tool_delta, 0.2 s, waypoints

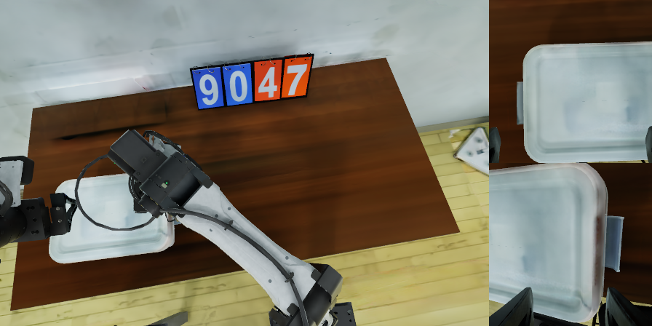R -176 608 165, -36 92 14, 93 35 10, 48. L -364 541 130, -4 88 48, 100 -1 10, 98. Camera 853, 0 93 37, 100 0 0

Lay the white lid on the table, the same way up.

R498508519500500500499
